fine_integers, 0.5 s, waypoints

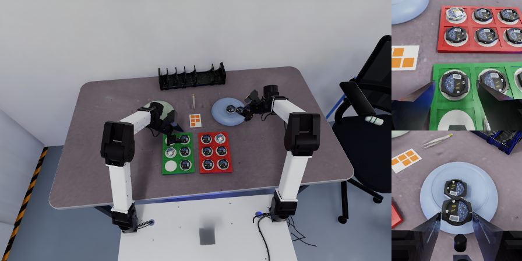R 494 -240 79, 47 52 -71, 74 -68 -1, 46. L 384 83 46, -3 -70 -71, -100 3 2, 61. Camera -169 34 919, 55 -2 -83, -6 -100 -1
49439,-23985,7860,-24283,-10596,-9852,4563,38369,8289,4577,17408,-17776,6933,6067

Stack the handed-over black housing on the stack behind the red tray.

52788,-19827,7109,-24393,-10612,-9801,3322,38575,8300,2556,17398,-17803,6936,6142
